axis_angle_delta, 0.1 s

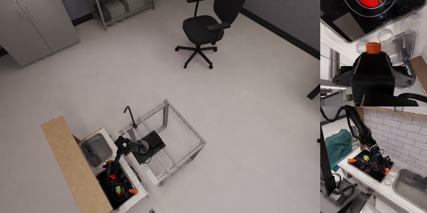R 243 -62 73, -1 -61 -79, 91 -34 25, 26. Camera 106 360 1350, -29 -40 -87, -80 59 0

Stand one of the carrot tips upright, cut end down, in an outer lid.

position: -1.5 -1.8 0.5; rotation: -0.63 0.76 0.17 15.2; gripper: 0.1
